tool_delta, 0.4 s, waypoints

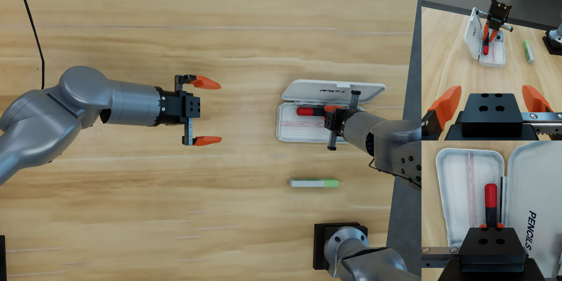R 342 705 -27, 0 98 17, 4 -17 98, 16. L 76 602 -21, 84 53 -10, -1 -17 -99, 90. Camera 734, 11 99 -12, 99 -11 0

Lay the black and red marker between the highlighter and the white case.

R500498480500500500491 L500500500500500500501
